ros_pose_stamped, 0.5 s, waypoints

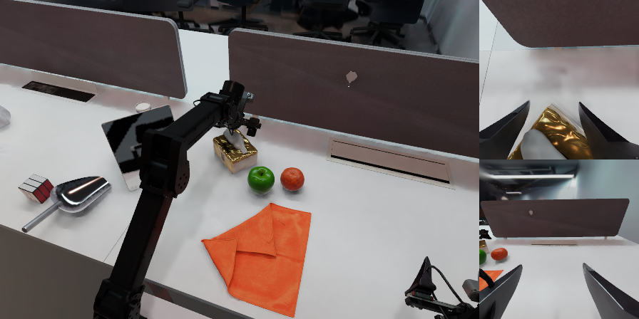R 246 -296 180, 100 2 3, 2 -100 1, 88. L 640 241 73, 63 -6 -78, -8 -100 1, 78. Camera -72 19 697, 66 21 -73, 30 -95 0
right_pose: {position: {x: 0.2457, y: -0.2958, z: 0.1798}, orientation: {x: -0.698, y: -0.009, z: -0.716, w: 0.005}}
right_gripper: {position: 0.0878}
left_pose: {position: {x: 0.6404, y: 0.2410, z: 0.0727}, orientation: {x: 0.942, y: -0.037, z: 0.332, w: 0.020}}
left_gripper: {position: 0.0775}

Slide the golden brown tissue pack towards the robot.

right_pose: {position: {x: 0.2457, y: -0.2957, z: 0.1800}, orientation: {x: -0.697, y: -0.009, z: -0.717, w: 0.005}}
left_pose: {position: {x: 0.6233, y: 0.2447, z: 0.0472}, orientation: {x: 0.942, y: -0.040, z: 0.332, w: 0.021}}
left_gripper: {position: 0.0771}
